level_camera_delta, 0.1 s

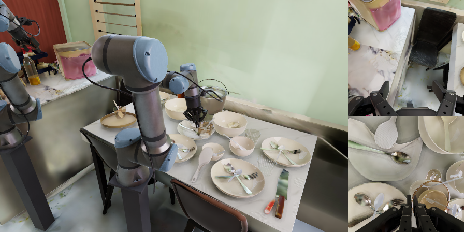R 127 635 1013, 21 97 -8, 91 -23 -34, 6. L -853 351 1402, 16 88 44, 95 -2 -31, 88. Camera 769, 0 50 87, 100 0 0

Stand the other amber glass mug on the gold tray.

R492500513500494500494
